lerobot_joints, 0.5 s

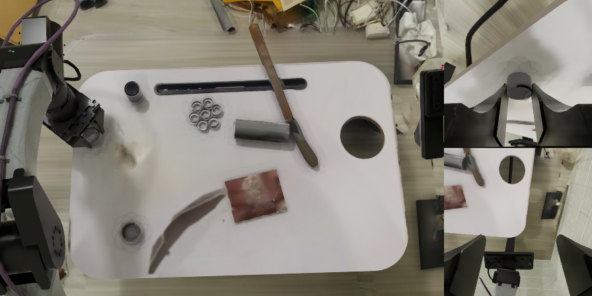R joints -11 86 110 -87 -6 -10, 278 -292 301, 47 1 -88, 2 -100 0, 87. L joints 1 129 105 -67 0 -45, 404 231 32, -3 0 -100, 72 -69 -2, 28. Camera 119 23 930, 25 -3 -97, -10 -99 0
{"right_j1.pos": -10.5, "right_j2.pos": 85.8, "right_j3.pos": 109.9, "right_j4.pos": -86.7, "right_j5.pos": -5.7, "right_j6.pos": -10.4, "right_grip.pos": 100, "left_j1.pos": 1.1, "left_j2.pos": 129.0, "left_j3.pos": 105.1, "left_j4.pos": -67.5, "left_j5.pos": 0.1, "left_j6.pos": -45.2, "left_grip.pos": 33}

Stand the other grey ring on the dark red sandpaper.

{"right_j1.pos": -10.5, "right_j2.pos": 85.8, "right_j3.pos": 109.9, "right_j4.pos": -86.7, "right_j5.pos": -5.7, "right_j6.pos": -10.4, "right_grip.pos": 100, "left_j1.pos": -7.7, "left_j2.pos": 122.0, "left_j3.pos": 101.9, "left_j4.pos": -69.9, "left_j5.pos": -0.2, "left_j6.pos": -44.3, "left_grip.pos": 19}
